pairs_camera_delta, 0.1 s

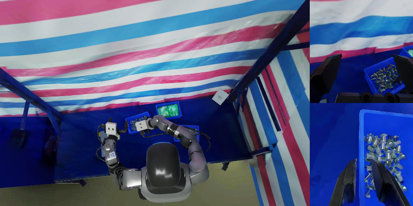R -79 154 1136, -60 38 71, -31 -92 24, 21. L -191 93 1018, 17 -76 63, 99 11 -12, 82. Camera 1153, -1 -37 -93

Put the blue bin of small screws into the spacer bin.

R: position x=+1 y=+5 z=+5 rotation rx=-0.5 ry=+0.5 rz=-0.2 grip=-21
